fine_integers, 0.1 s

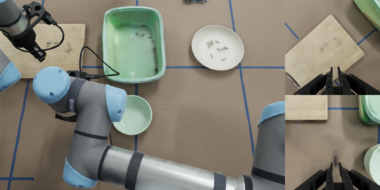R 383 167 38, 0 1 -100, 1 -100 -1, 24. L 604 333 72, 0 1 -100, -65 -76 0, 20. Camera 189 -18 796, 35 -1 -94, -1 -100 1
38332,16713,3802,-31359,-112,-4,2366,60374,33322,7173,-29397,10952,35,1975

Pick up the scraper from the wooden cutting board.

38524,16601,3505,-31358,-71,-15,2351,60369,33343,7175,-29398,10955,31,1992
